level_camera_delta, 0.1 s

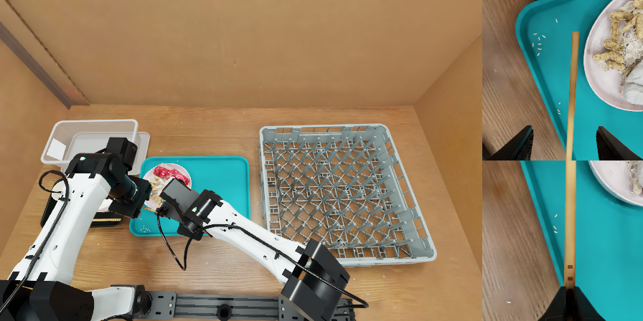R -144 708 171, -31 94 11, 29 -1 96, 6. L -285 672 209, 1 100 -2, 28 2 96, 44. Camera 842, 0 88 47, 100 0 0

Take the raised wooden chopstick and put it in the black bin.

R498499499499499500494 L508521503500500500501
